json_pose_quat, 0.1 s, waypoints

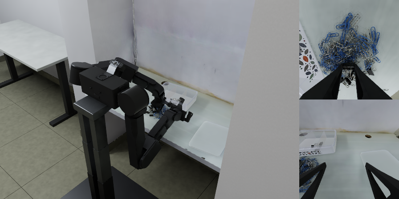R 443 -231 120, 93 0 -36, 0 -100 1, 99. L 451 -13 25, 9 1 -100, -99 -8 -9, 31. Camera -818 -1002 1214, 63 53 -56, 65 -76 0
{"right": {"position": [0.443, -0.231, 0.120], "rotation": [0.003, 0.824, 0.002, 0.566], "gripper": 0.099}, "left": {"position": [0.451, -0.013, 0.025], "rotation": [0.034, -0.735, 0.676, -0.032], "gripper": 0.031}}

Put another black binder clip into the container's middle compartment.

{"left": {"position": [0.449, -0.013, 0.024], "rotation": [0.031, -0.734, 0.678, -0.029], "gripper": 0.000}}
